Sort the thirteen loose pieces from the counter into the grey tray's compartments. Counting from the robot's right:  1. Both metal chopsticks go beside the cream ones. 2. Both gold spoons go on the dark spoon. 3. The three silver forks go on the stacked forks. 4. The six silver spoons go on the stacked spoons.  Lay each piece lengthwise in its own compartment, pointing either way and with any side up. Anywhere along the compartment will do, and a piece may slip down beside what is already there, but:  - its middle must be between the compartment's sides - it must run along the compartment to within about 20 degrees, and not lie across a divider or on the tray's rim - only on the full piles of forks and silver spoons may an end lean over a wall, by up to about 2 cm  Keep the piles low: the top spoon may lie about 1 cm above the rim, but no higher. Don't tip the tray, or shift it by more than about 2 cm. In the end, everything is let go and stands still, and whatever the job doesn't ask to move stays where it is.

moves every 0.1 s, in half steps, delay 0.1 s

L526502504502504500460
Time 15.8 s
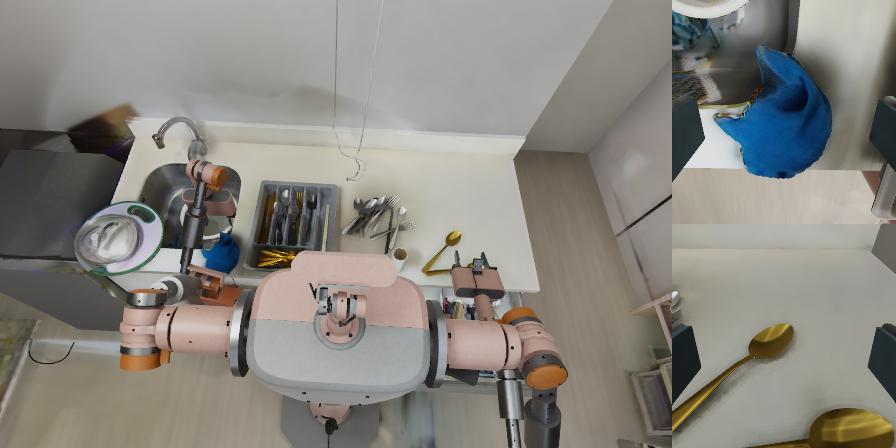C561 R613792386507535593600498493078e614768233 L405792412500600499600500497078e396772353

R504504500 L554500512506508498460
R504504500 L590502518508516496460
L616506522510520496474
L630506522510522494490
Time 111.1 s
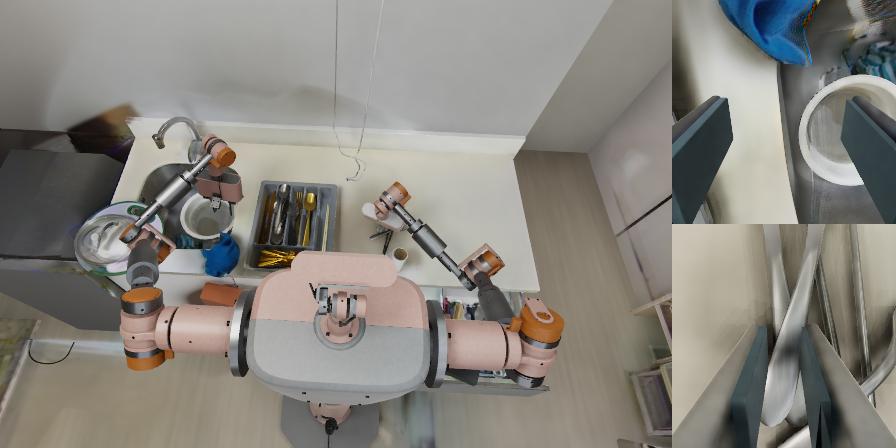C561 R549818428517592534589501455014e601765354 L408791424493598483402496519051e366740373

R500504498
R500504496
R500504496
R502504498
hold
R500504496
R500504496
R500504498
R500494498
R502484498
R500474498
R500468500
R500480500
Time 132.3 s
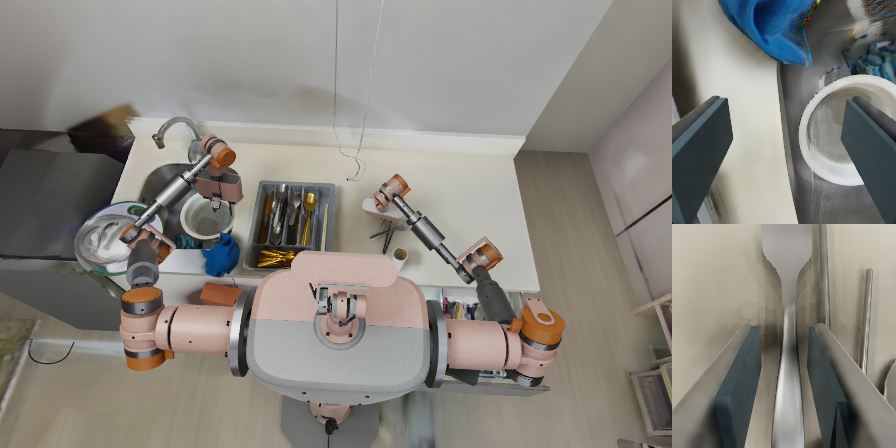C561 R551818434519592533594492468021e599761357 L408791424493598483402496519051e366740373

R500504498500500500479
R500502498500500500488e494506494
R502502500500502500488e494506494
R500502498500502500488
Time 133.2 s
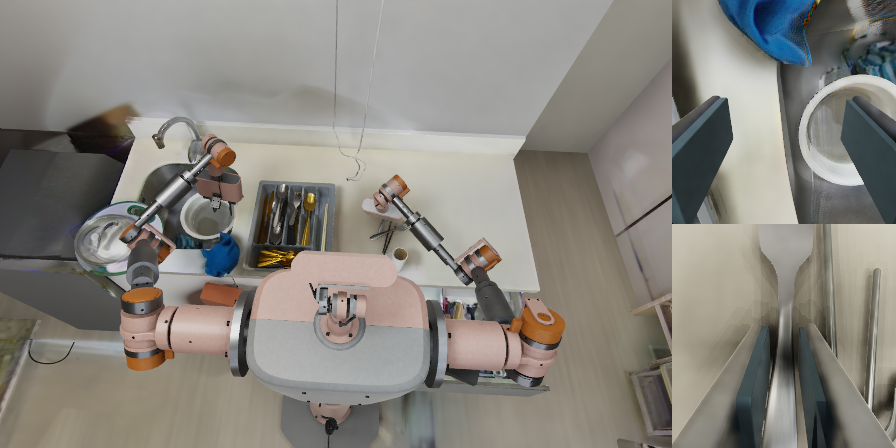C561 R551818435520592533594492467013e598761357 L408791424493598483402496519051e366740373

R502406508
R462414496502496508490
R428432488502492514490e460498500
R400460480502488518490e446510488
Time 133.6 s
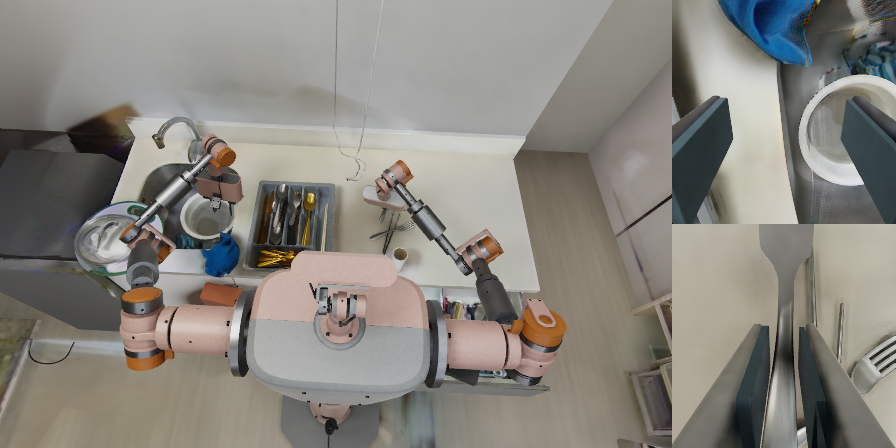C561 R547802437517593533595494468013e596756362 L408791424493598483402496519051e366740373

R384484474504488522490
R380492472504486522490
R380492472502486520490
R380490472502486520490
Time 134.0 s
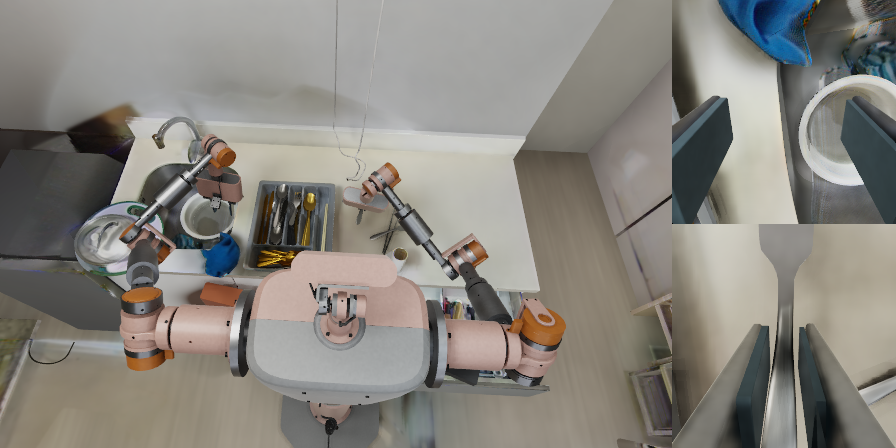C561 R524798432500593536597509478013e586758359 L408791424493598483402496519051e366740373

R380490472504486522490
R380492472504486522490
R380492472502486520490
R382490472502488520490
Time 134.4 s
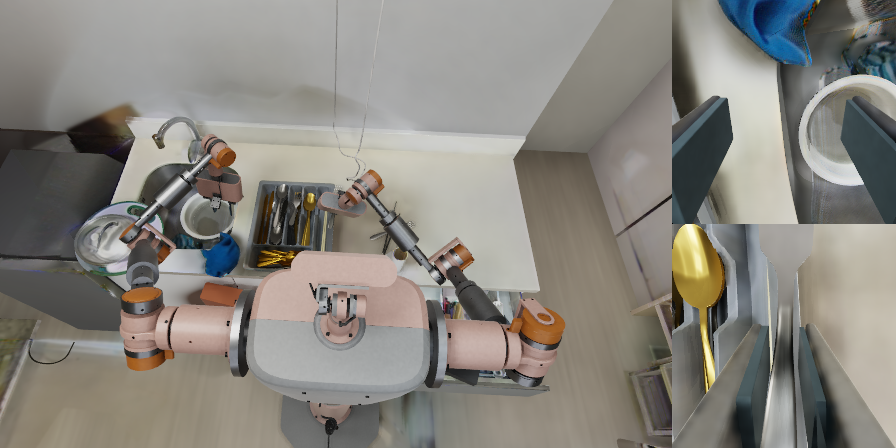C561 R499795426481591538596525489013e576759356 L408791424493598483402496519051e366740373

R380490470502488520490
R392500474502488518490
R402508478502488518490e492480516
R436526488502494508490
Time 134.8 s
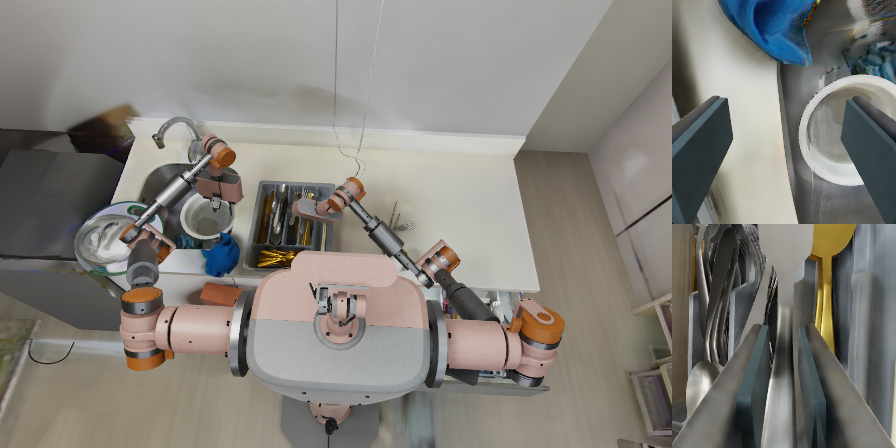C561 R474795420464586536592540497012e568758353 L408791424493598483402496519051e366740373

R468544498
R488528500
R498508502
hold
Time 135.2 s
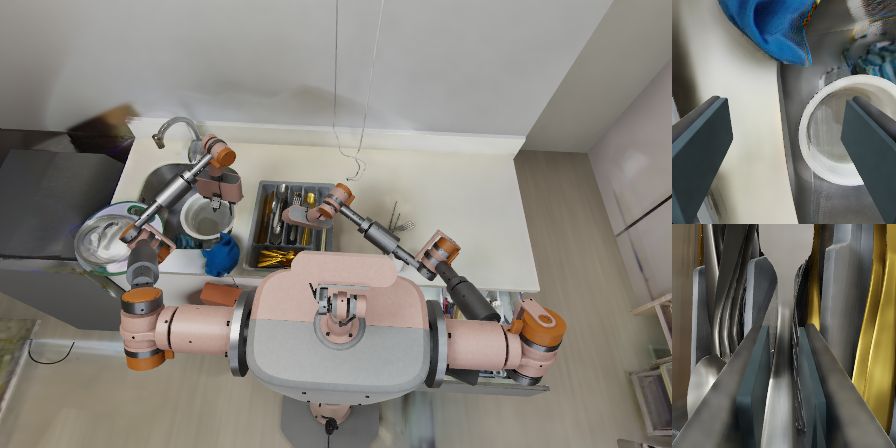C561 R468801419462586536591541498012e569754357 L408791424493598483402496519051e366740373

hold
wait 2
R492518500504500504490
R484536498508500508490
R486538496504500506490
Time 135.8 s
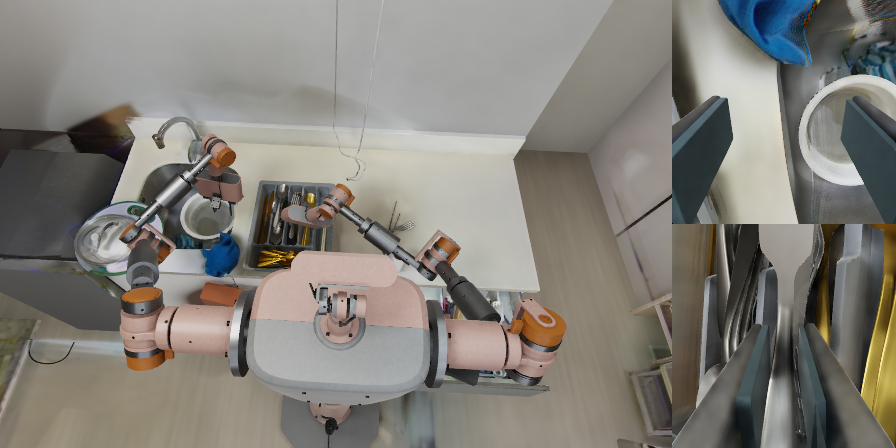C561 R466801420460583538590543500012e569755357 L408791424493598483402496519051e366740373

R488532498e496502496
R492516500500500500514
R498504500
R500502498500500500496
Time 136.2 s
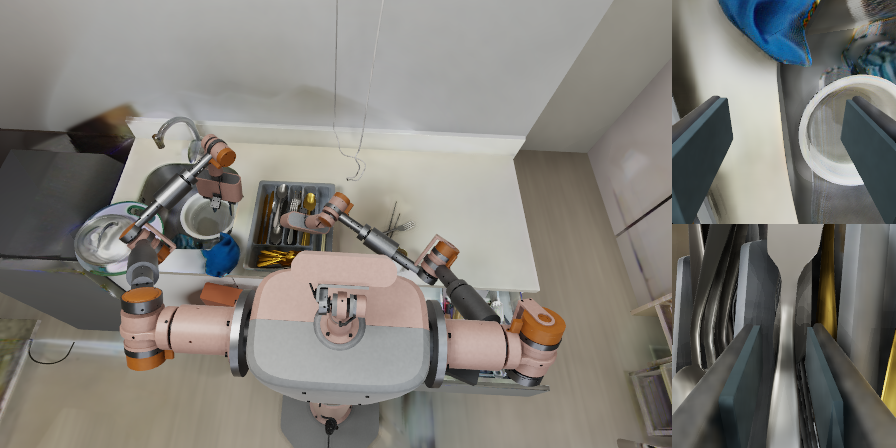C561 R464807419458582539589545500023e569757355 L408791424493598483402496519051e366740373

R500502500500500500490
hold
hold
hold
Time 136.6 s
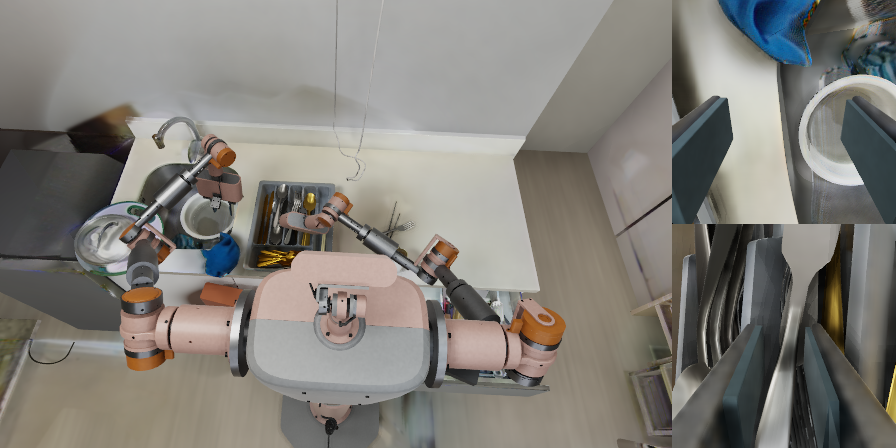C561 R464807419458582539589545500018e569757355 L408791424493598483402496519051e366740373

hold
R510472498
R520444498
R562454502496520494505
R602476502490542486505e514514492
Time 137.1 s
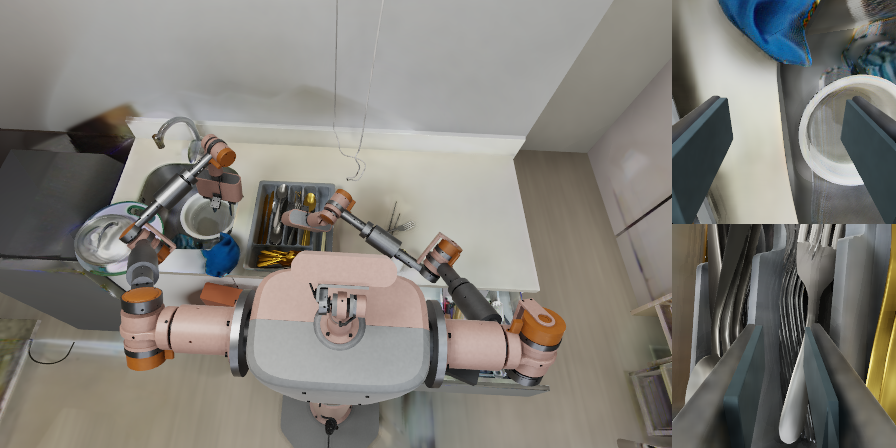C561 R468802418461583539590544497019e571757356 L408791424493598483402496519051e366740373

R618492502488548482500e510518486
R618500500488550486500
R622502500488548484500
R624502500488548484500
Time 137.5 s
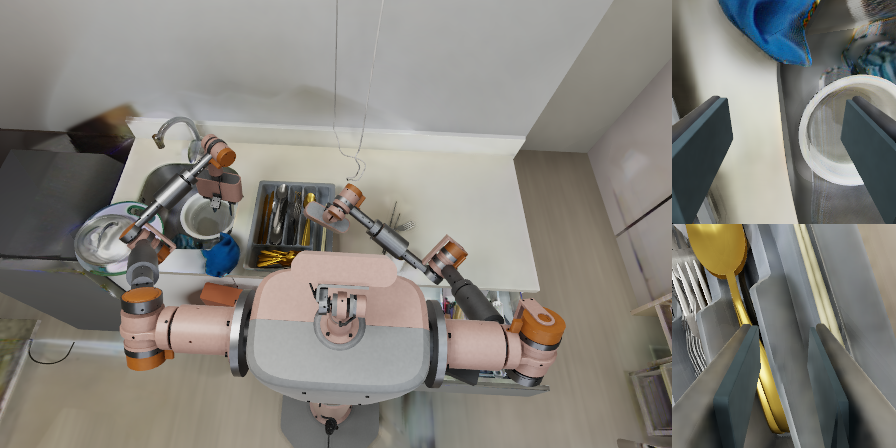C561 R493800419486590541587531461022e575758356 L408791424493598483402496519051e366740373

R624500500488550484500
R624502500488550482500
R622502500488550482500
R622500500488550484500
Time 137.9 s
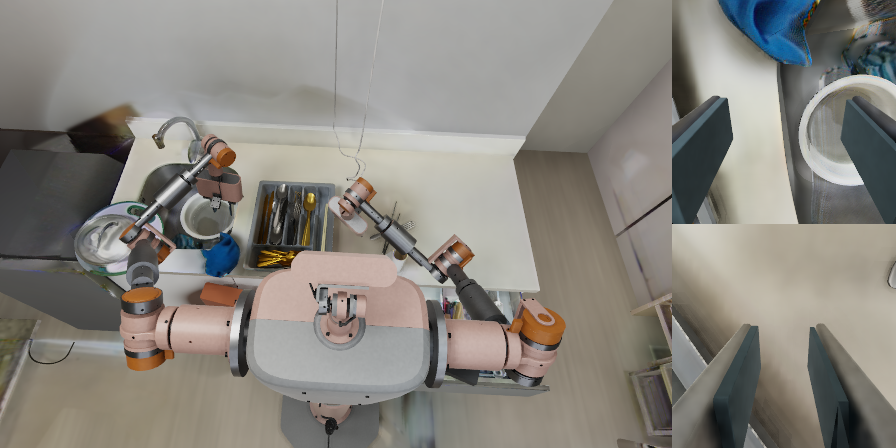C561 R519801418511594533569516430022e579758357 L408791424493598483402496519051e366740373

R622504500488550484500
R620508500486550484500
R588534500490536488500
R558558502494522494500e508520482
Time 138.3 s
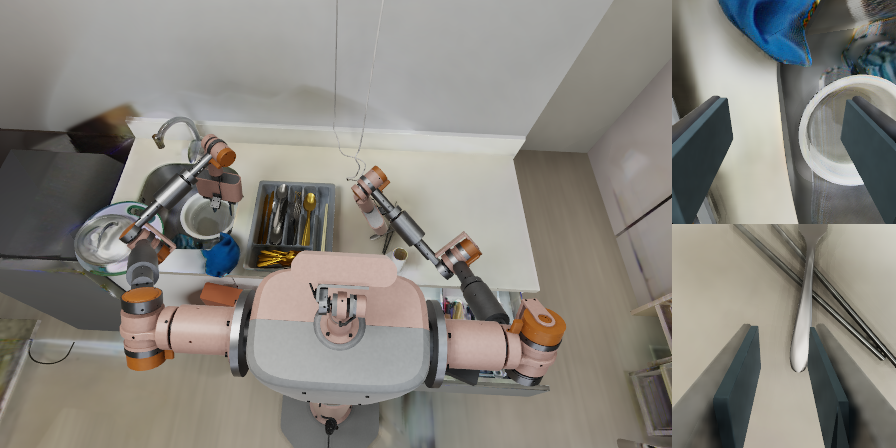C561 R544803419531593517541503409022e583757359 L408791424493598483402496519051e366740373

R528564500498508498500e500524478
R506564496
R500536498
R500510498
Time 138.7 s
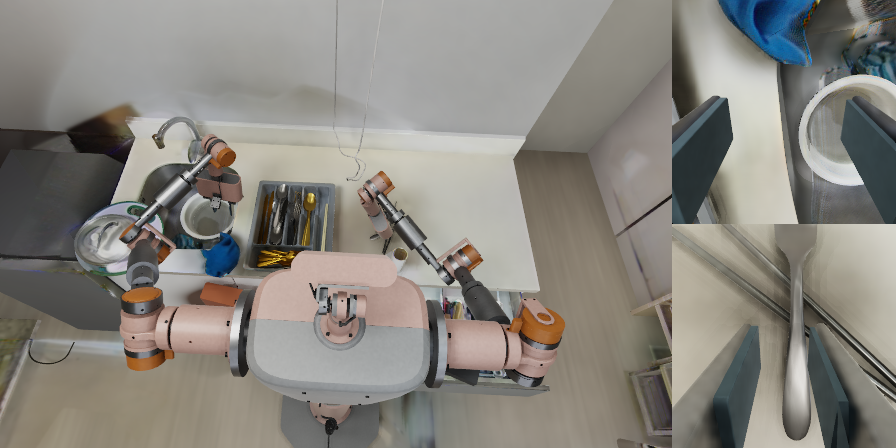C561 R549814419534593513534501406022e584761356 L408791424493598483402496519051e366740373

hold
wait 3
R496510496
R492520490
R494522492
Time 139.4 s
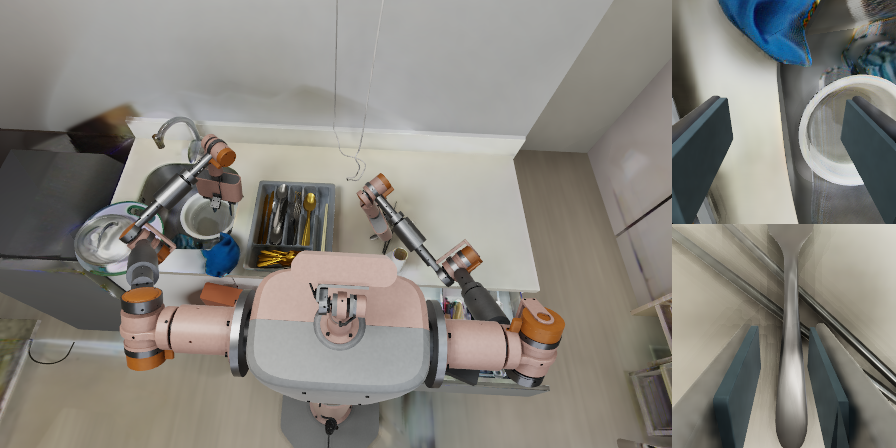C561 R549816419534593513534501406022e584761355 L408791424493598483402496519051e366740373

R498522496
R500514500500502498478
R500506500500502498478
R500502500500500500489
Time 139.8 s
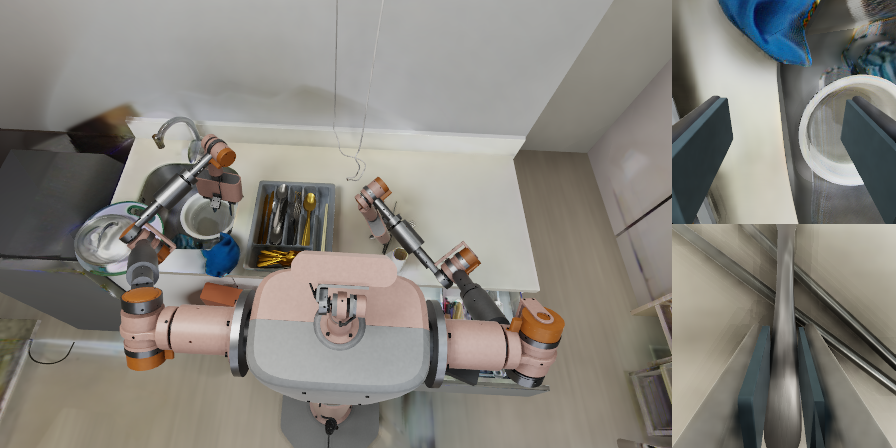C561 R548819418535593513534501406012e583762354 L408791424493598483402496519051e366740373

R500500500500500500489
R500500500500500500489
hold
R500470500
R500440500
R490414498500498502490
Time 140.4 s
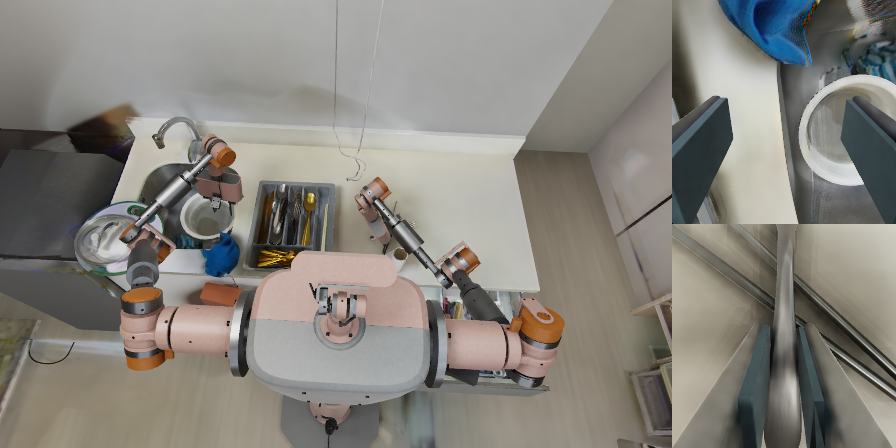C561 R548817417535593512534500406012e583762355 L408791424493598483402496519051e366740373

R480390502502494502490
R436426502508472510490
R392466502512452518490
R376486496512446518490
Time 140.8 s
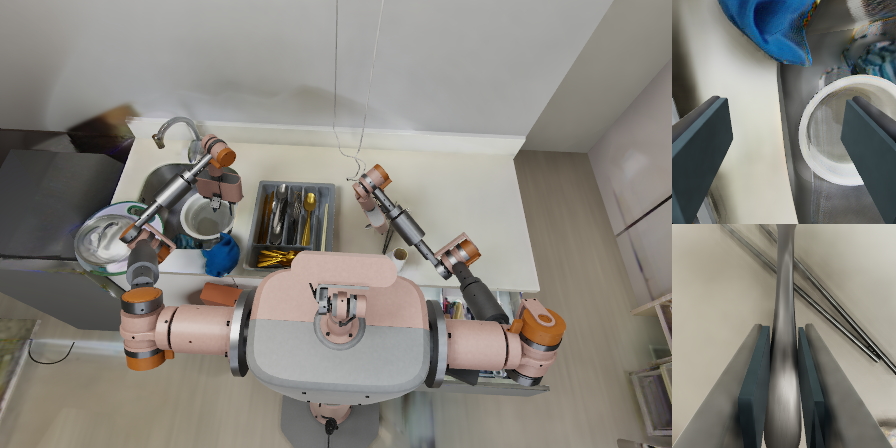C561 R539799418528594521546506412012e581757359 L408791424493598483402496519051e366740373

R372490496514448518490
R372490496514448518490
R372490494514446518490
R372490494514446518490
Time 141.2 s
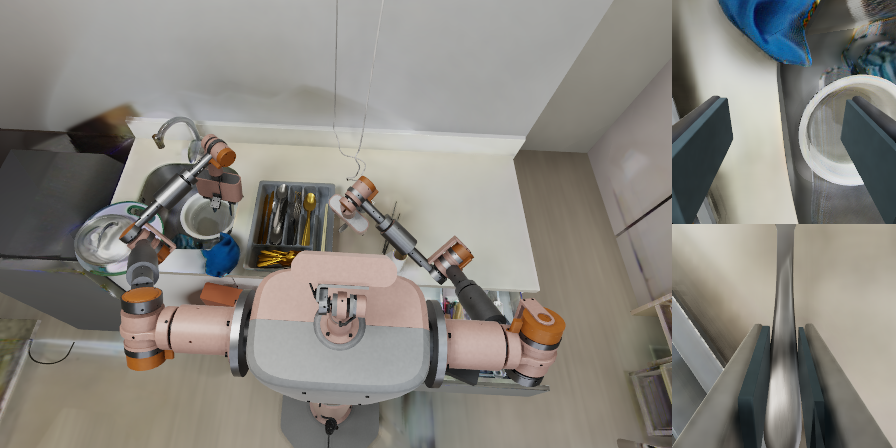C561 R513797418504593536575521438012e577759356 L408791424493598483402496519051e366740373

R374492494512448518490
R374492494512448518490
R372490494512448518490
R386498496512454516490
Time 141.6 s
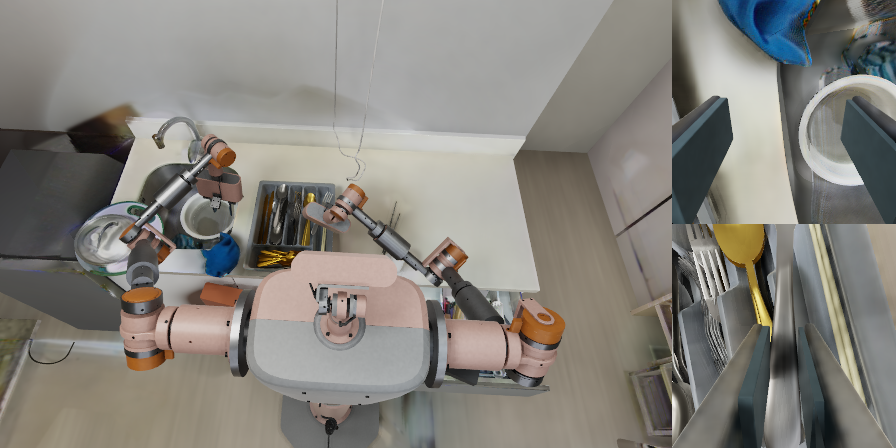C561 R485795416475588541590537475012e574759355 L408791424493598483402496519051e366740373

R398504496510458514490
R432526498504478508490
R460544500
R484528498
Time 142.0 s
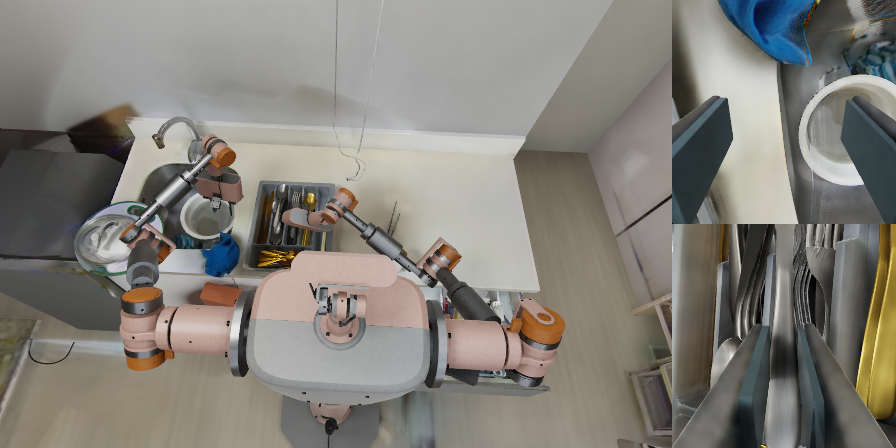C561 R467798416459583538589545499012e570759354 L408791424493598483402496519051e366740373

R496508498
hold
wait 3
R498516498
R496532496498498500490
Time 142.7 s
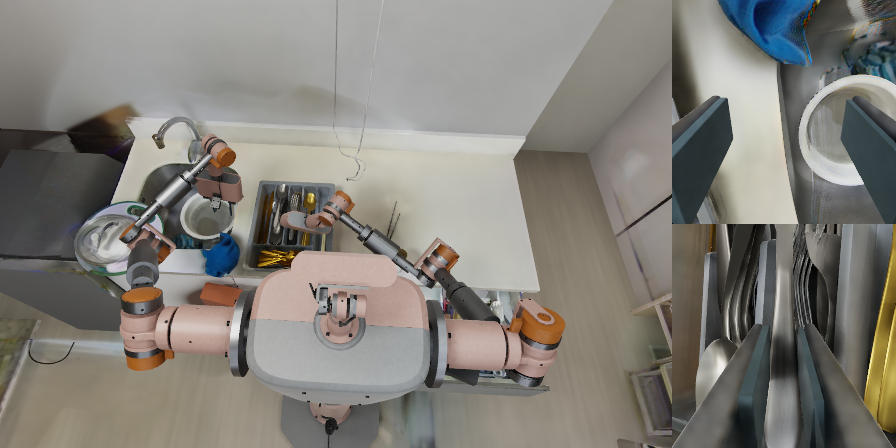C561 R465801415459583538590544499012e569759353 L408791424493598483402496519051e366740373

R492532496
R490528500
R496516502500500498514
R500504500500500498505
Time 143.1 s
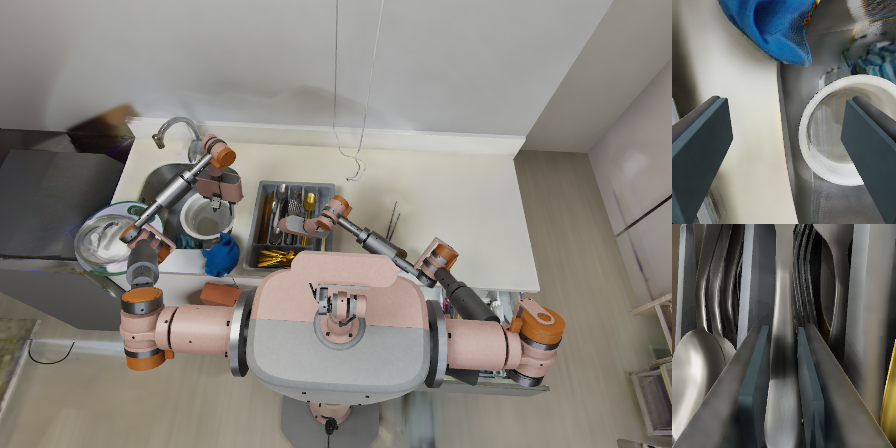C561 R464808414459583537589545499015e569758354 L408791424493598483402496519051e366740373

R500500500
hold
hold
hold
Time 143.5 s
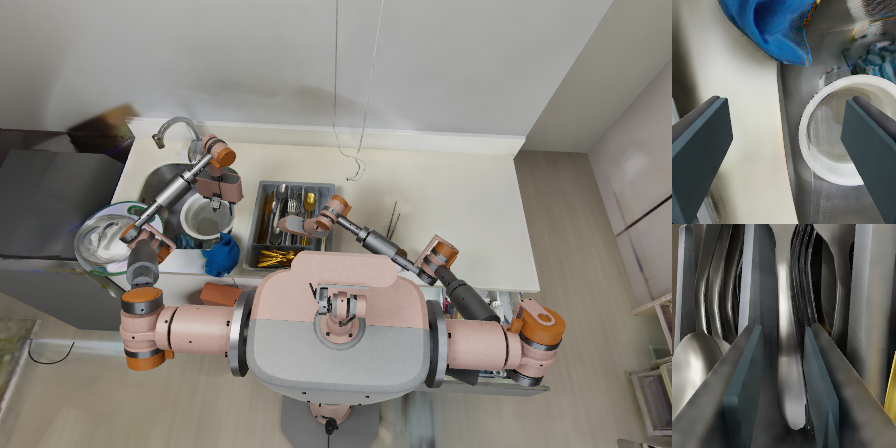C561 R463808414459584537590544499018e570757355 L408791424493598483402496519051e366740373

R510474500
R518448500
R556456502496506496515e524510500
R594474502492510490515e538518496
R612490502488512488500
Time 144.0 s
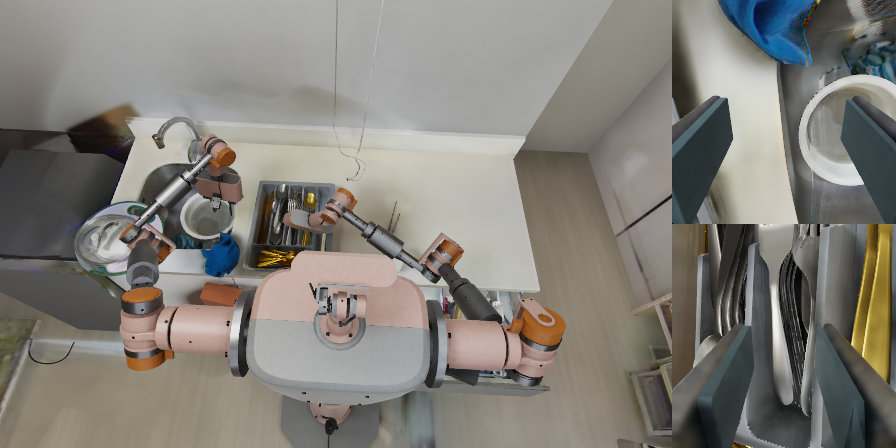C561 R472800415462585536591542496030e573757357 L408791424493598483402496519051e366740373

R616500504488512486500
R620502504488512486500
R620502504488514486500
R620502506488514484500
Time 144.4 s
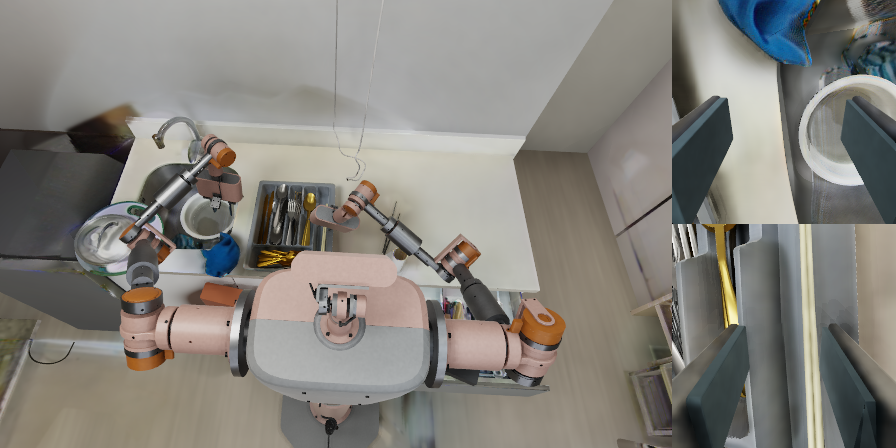C561 R496801415475592531594530485032e584759358 L408791424493598483402496519051e366740373

R618500504488512484500e544508498
R618500504488512486500e544510494
R616502504488514488500
R618502504488514486500
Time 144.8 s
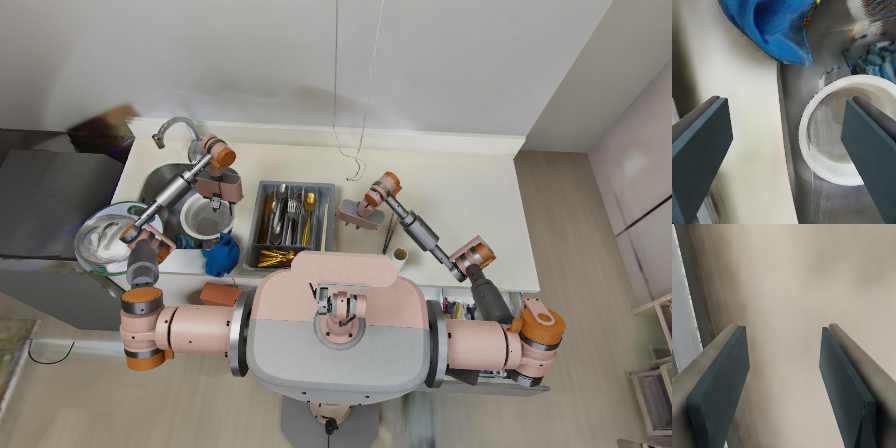C561 R521801416488596524595518473032e594760358 L408791424493598483402496519051e366740373

R622502504488512484500
R614510502488512484500e536506492
R610520502488514484500e528510488
R576544502492510492500
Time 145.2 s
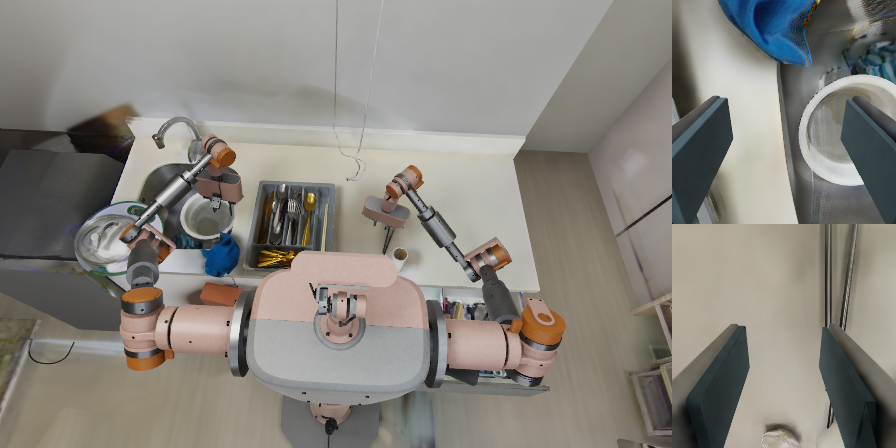C561 R545802417501599516593505464032e604760358 L408791424493598483402496519051e366740373

R544566500496504498500
R520566500
R506560498
R502534498
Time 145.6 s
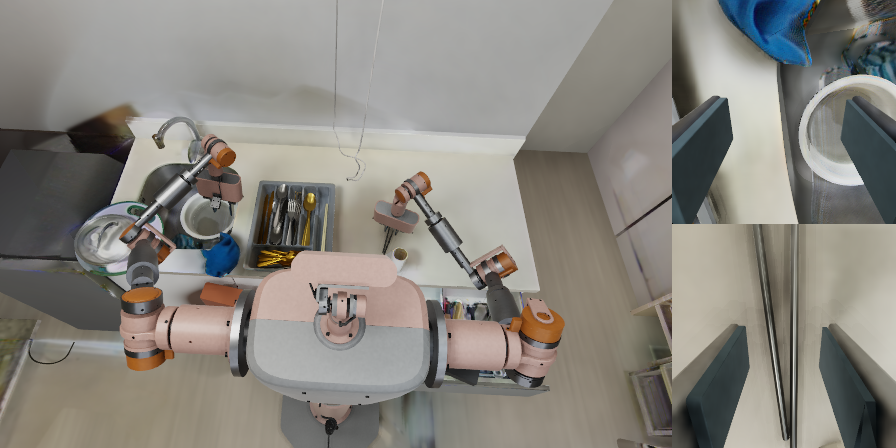C561 R554814417504599513592501461032e608764354 L408791424493598483402496519051e366740373

R500510498e492508492
Re492506496
hold
hold
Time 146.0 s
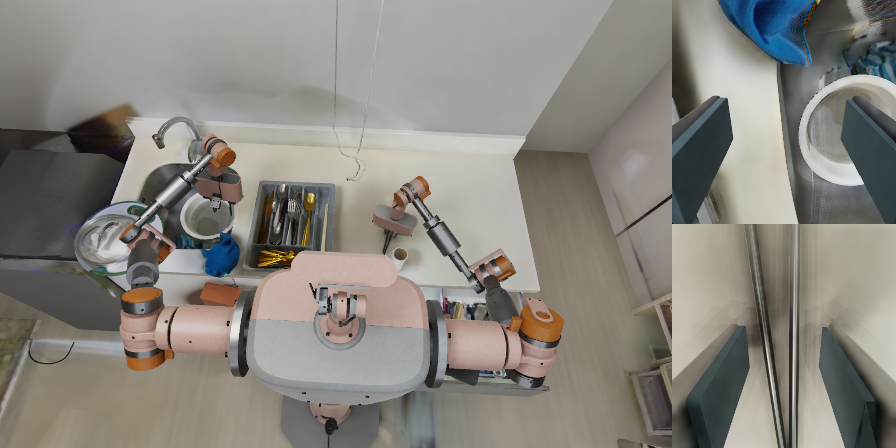C561 R554817417505599513592501461032e607766352 L408791424493598483402496519051e366740373

hold
R496508490
R490514480
R492518484
R496518494
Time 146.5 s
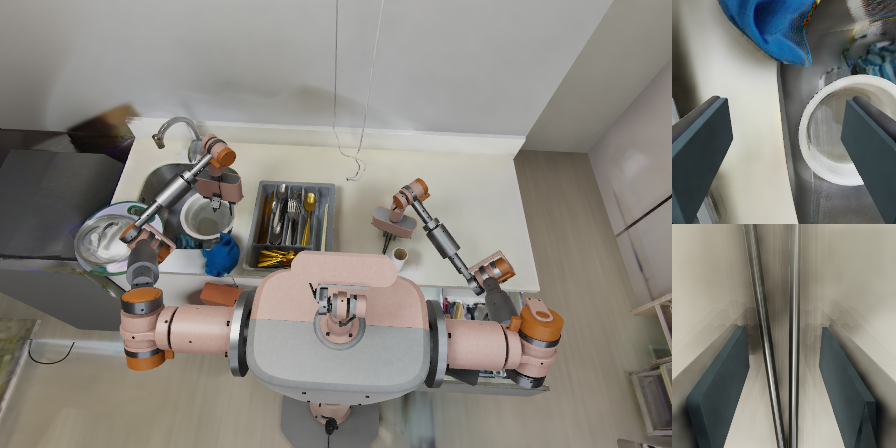C561 R553819415504599513592501461032e607767351 L408791424493598483402496519051e366740373

R500512498500500500468
R500504500500500500468
R498502500500500500488
R500502500500500500492
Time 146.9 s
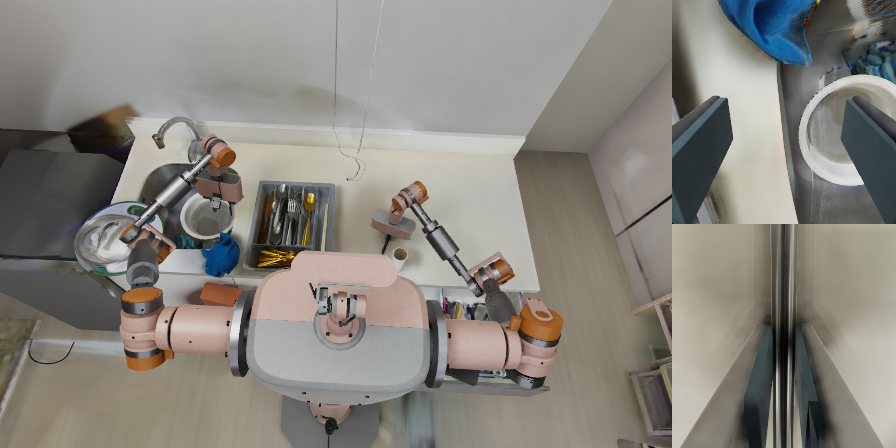C561 R553820414504599513592501462009e607767350 L408791424493598483402496519051e366740373

R500502500500500500492
R498502498500500500492
R500474500
R500448500
R492418502
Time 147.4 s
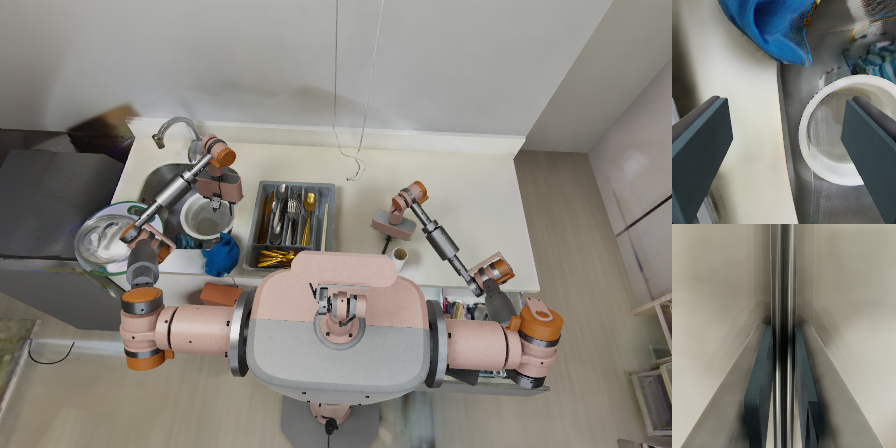C561 R553818413505599512592500462009e607767351 L408791424493598483402496519051e366740373

R486396504
R442426508502490504492
R402462510502482508492e428484520
R384482508500480508492e416488512
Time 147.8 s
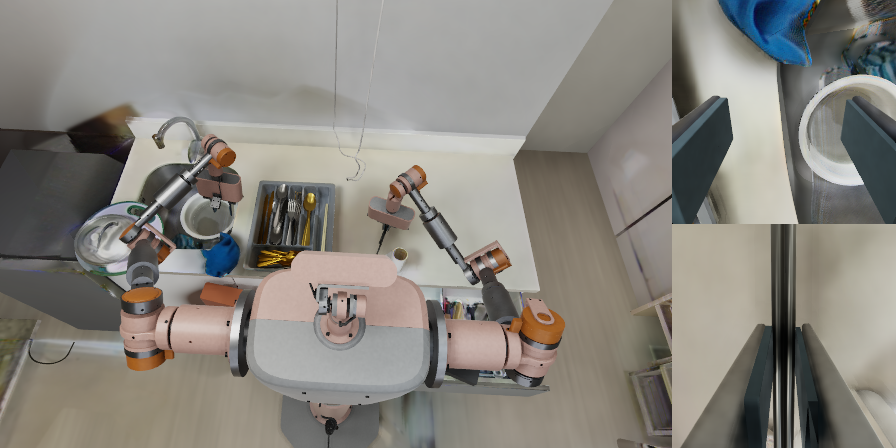C561 R545801415502599514594502465009e601761357 L408791424493598483402496519051e366740373

R382488506500482508492
R382492506500482508492
R382490508502480508492
R384490506502480508492
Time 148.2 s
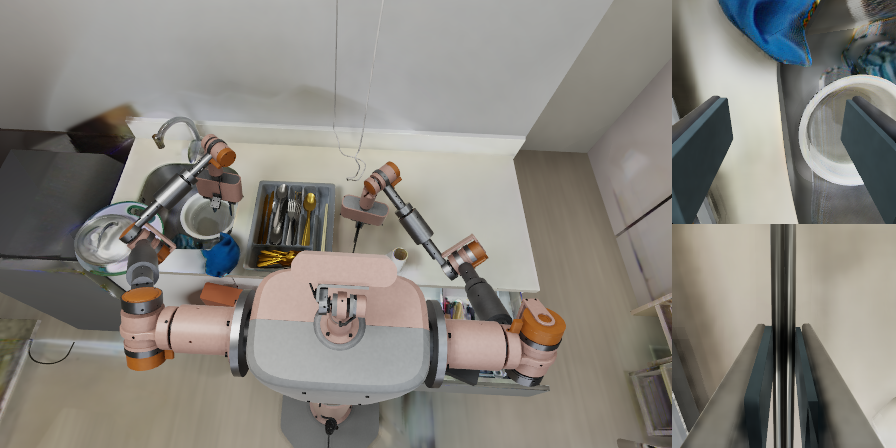C561 R521800416495599513597508479009e585757359 L408791424493598483402496519051e366740373

R384488506500482508492
R392496506500484506492
R400504506500484506492
R440524502500490504492
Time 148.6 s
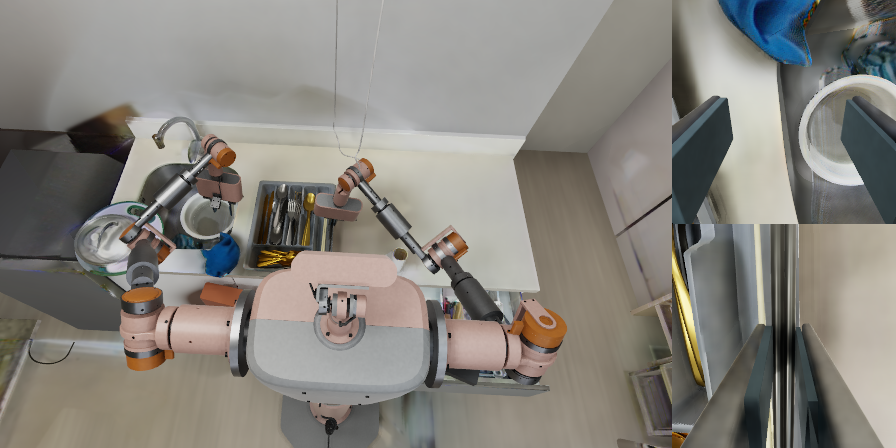C561 R498799417487598513599514492009e571751361 L408791424493598483402496519051e366740373

R476540502
R494528500
R500510500
hold
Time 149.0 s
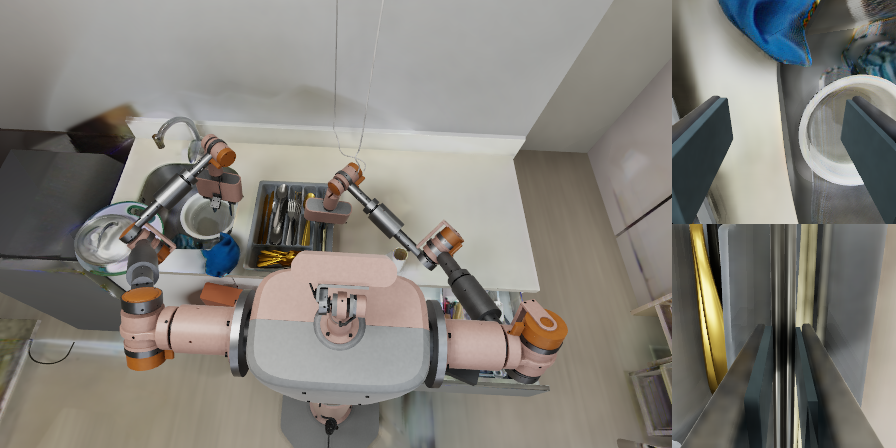C561 R492804417486598512599514496009e569748362 L408791424493598483402496519051e366740373

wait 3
R496520500
R492540500
R494540500
R498532500
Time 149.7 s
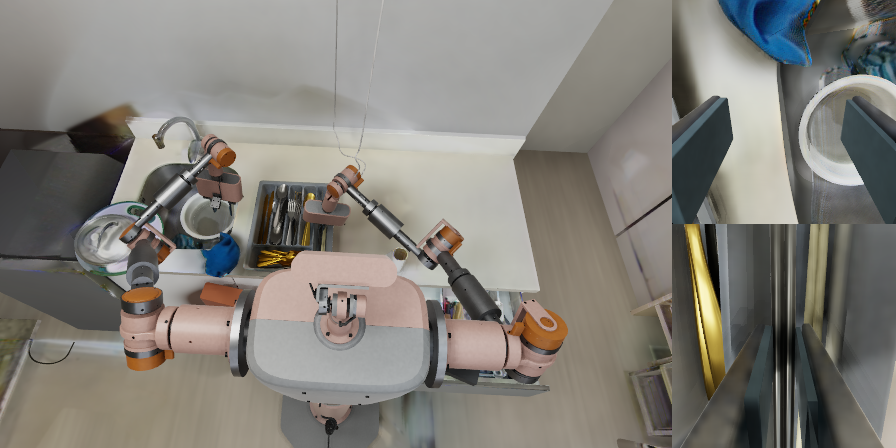C561 R490809417485598512599515495009e569747363 L408791424493598483402496519051e366740373

R500516500500500498514
R502506500
R502500502500500500495
R500500500500500500493
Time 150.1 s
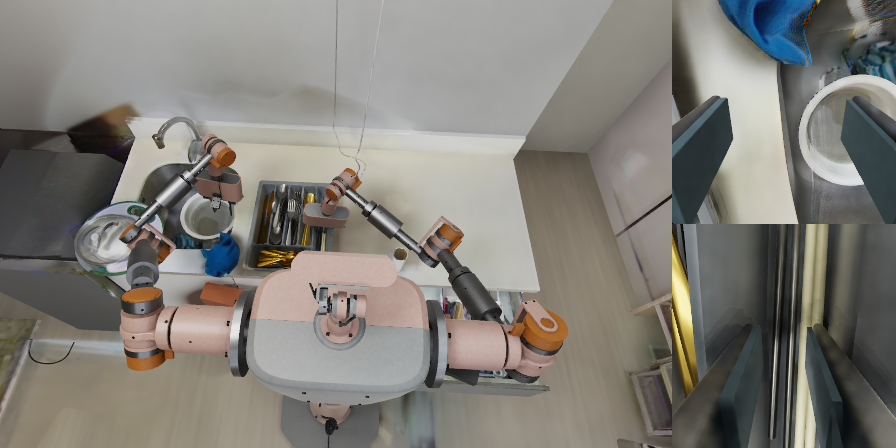C561 R490812417486598512599514496018e570746364 L408791424493598483402496519051e366740373

hold
hold
hold
R502476500
R504452500
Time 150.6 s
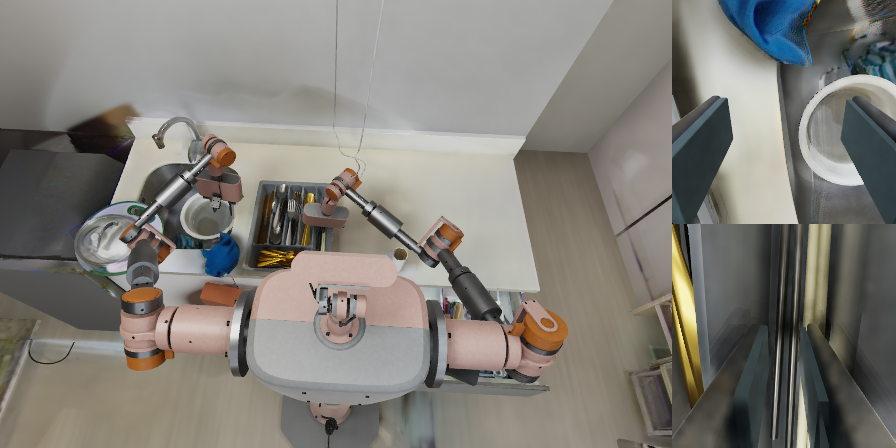C561 R490811417487598512599514495014e570746364 L408791424493598483402496519051e366740373

R532438506504500498500
R560434510506500496500e536512504
R586448516508500492537e548522500
R596458518508502492537
